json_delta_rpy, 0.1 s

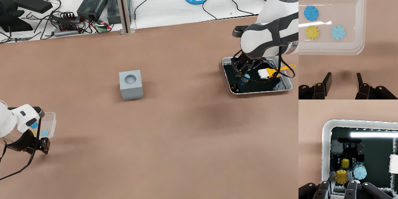R 592 -462 61, 2 5 -100, 3 -100 -5, 28. L 358 366 41, 0 0 -100, -8 -100 0, 50. Camera 57 -42 799, 52 -2 -85, -11 -99 -4

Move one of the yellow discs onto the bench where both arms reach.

{"right": {"position": {"x": -8.7, "y": 27.6, "z": -0.5}, "rotation": {"roll": -0.1, "pitch": -0.2, "yaw": 0.0}}}
